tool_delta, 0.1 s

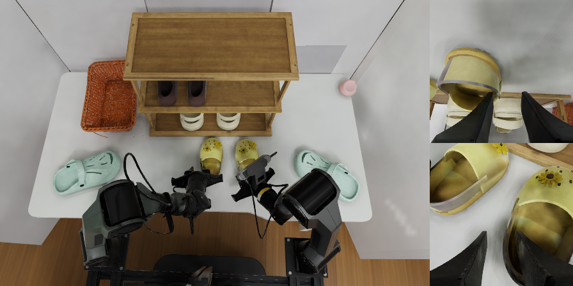R 86 985 268, -44 68 58, 81 3 58, 31. L -67 968 283, -3 73 68, -100 3 -7, 33. Camera 1021, -1 93 37, 100 1 0

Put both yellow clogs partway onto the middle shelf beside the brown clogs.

R500500500500500500501 L507493519502501498501
